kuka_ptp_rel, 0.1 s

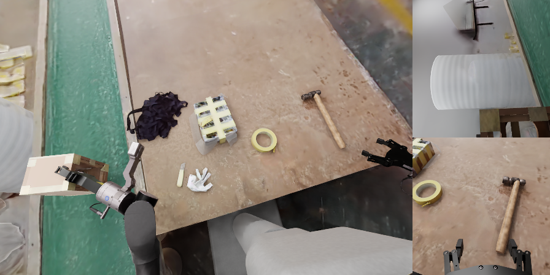R joints -63 29 55 -119 35 18 50, 259 -416 178, 75 34 -57, 41 -91 -1, 71. L joints 30 27 -20 -124 71 56 -17, 337 574 292, 56 83 0, 0 0 -100, 10. Camera 186 164 778, 34 -1 -94, -17 -98 -5

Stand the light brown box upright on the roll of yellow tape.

L: PTP_REL {A1 -0.40, A2 0.09, A3 0.61, A4 0.12, A5 -1.13, A6 -1.66, A7 0.70}
L: GRIP(0.0)
